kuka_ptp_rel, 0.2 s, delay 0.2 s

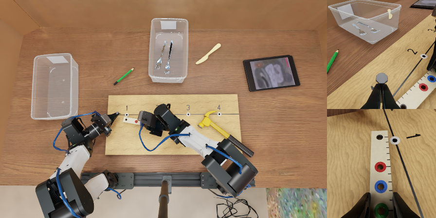R joints 45 106 48 9 -25 -23, 258 100 53, 13 72 -68, 98 -21 -3, 25. L joints 28 82 21 13 67 53, 288 222 109, 64 -70 -30, -75 -65 -8, 3. Camera 145 0 919, 20 2 -98, 0 -100 -2

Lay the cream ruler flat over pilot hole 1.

R: PTP_REL {A1 0.01, A2 -0.07, A3 0.09, A4 -0.22, A5 -0.03, A6 -0.04}
R: GRIP(0.0)
L: GRIP(0.0)
